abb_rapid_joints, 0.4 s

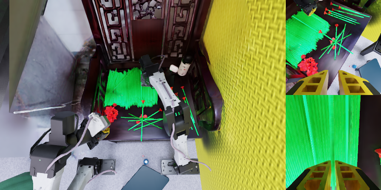R joints 20 129 116 -64 4 23, 465 -70 90, 22 3 -97, -6 -100 -4, 4. L joints -6 52 71 -77 33 39, 172 121 281, 39 -58 -71, -82 -57 2, 13. Camera 75 -45 906, 36 1 -93, -1 -100 -2
T_ROB_R: MoveAbsJ [19.9,129.1,115.7,-64.2,3.7,23.3], vmax, fine, tool0;
T_ROB_R: g_MoveTo 4.0;
T_ROB_L: MoveAbsJ [-6.5,51.8,70.9,-77.2,33.0,38.6], vmax, fine, tool0;
T_ROB_L: g_MoveTo 12.8;

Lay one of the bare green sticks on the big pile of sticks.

T_ROB_R: MoveAbsJ [19.5,133.9,116.7,-62.4,4.1,21.0], vmax, fine, tool0;
T_ROB_R: g_MoveTo 0.0;
T_ROB_L: g_MoveTo 12.5;
